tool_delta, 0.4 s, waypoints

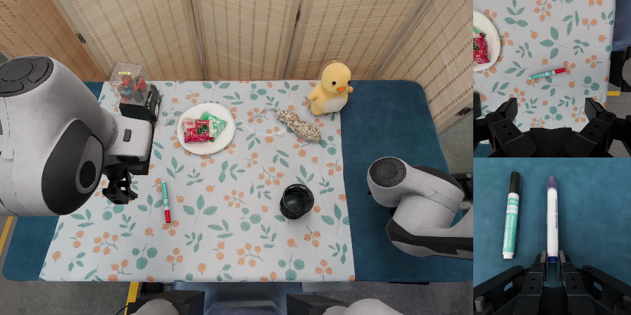R 469 831 205, 48 88 1, 4 -1 -100, 13. L -227 552 198, 2 100 1, -1 1 -100, 85. Camera 861, -1 92 40, 100 1 0

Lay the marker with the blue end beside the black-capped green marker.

R502501506500502501487
